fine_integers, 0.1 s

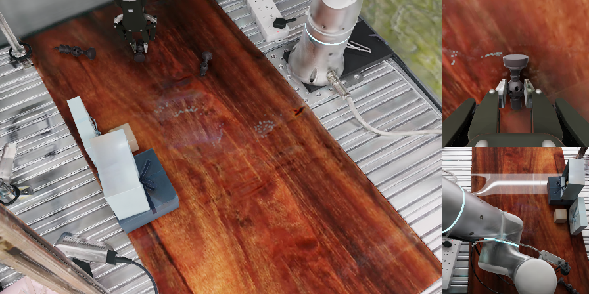R 435 -302 20, 6 12 -99, 90 -44 0, 25. Camera 637 550 1007, -23 -39 -89, -88 47 2
43501,-30179,2009,-26004,-16287,-1754,2498

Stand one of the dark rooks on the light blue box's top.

44090,-30003,4474,-26108,-16092,-1826,1448
